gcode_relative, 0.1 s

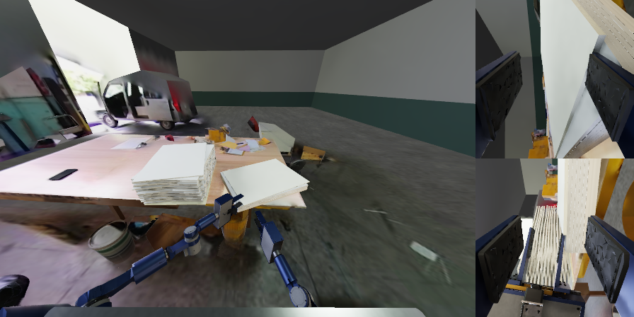R 561 -105 61, 96 29 0, 0 0 -100, 46. L 662 -16 76, 72 -67 -16, -11 12 -99, 47. Base. Camera 109 -1 640, 88 0 -47, 0 -100 0

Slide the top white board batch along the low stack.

T1 G91 G1 X2.6 Y-3.2 Z0.0 A0.2 B0.0 C-0.2 S46.1
T2 G91 G1 X1.2 Y-7.1 Z-0.2 A0.0 B0.0 C0.0 S46.2
